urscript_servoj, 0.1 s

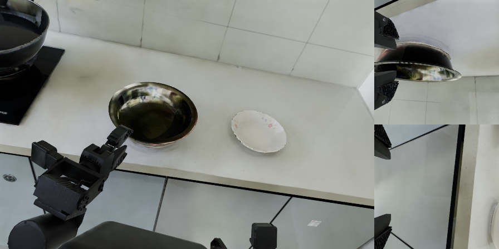R joints 21 -17 -19 -160 -48 81 -22, 369 -246 -66, 79 7 -61, 12 -99 4, 82. L joints -5 7 -13 -135 100 1 60, 520 84 83, 89 -34 -32, 30 -11 95, 36. Camera -10 11 703, 71 -10 -70, 5 -98 19
servoj([0.3686, -0.2887, -0.3347, -2.7950, -0.8421, 1.4124, -0.3782]) # right
rq_move(0) # right
servoj([-0.0834, 0.1162, -0.2207, -2.3581, 1.7443, 0.0248, 1.0513]) # left
rq_move(145) # left

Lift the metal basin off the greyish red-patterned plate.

servoj([-0.1151, 0.1142, -0.2430, -2.3148, 1.7337, 0.0130, 1.0372]) # left
rq_move(175) # left
